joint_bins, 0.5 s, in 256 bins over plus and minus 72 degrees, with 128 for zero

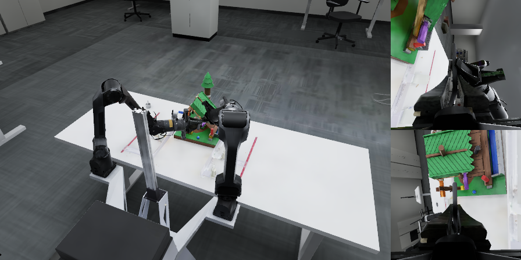R joints 17 91 -52 68 36 -18, 335 -73 191, 32 70 -64, -10 -64 -76, 9. L joints -48 101 -36 5 -57 -98, 295 -58 187, 61 -78 -13, 11 -8 99, 18. Camera -614 -423 926, 72 31 -62, 38 -92 -1

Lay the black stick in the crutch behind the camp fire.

128 128 128 128 128 128 0 128 128 128 128 129 128 0
